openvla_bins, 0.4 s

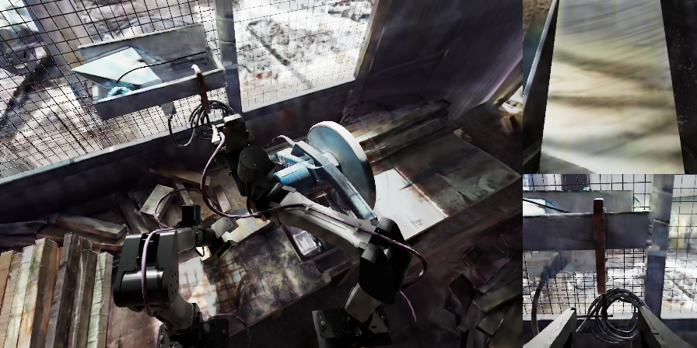R -98 -120 648, -40 -82 41, 91 -33 24, 40. L -114 225 907, 59 17 79, 54 65 -54, 70. Camera 875, -2 -62 -78

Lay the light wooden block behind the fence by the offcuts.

128 128 128 128 128 128 115 124 98 87 125 138 140 83
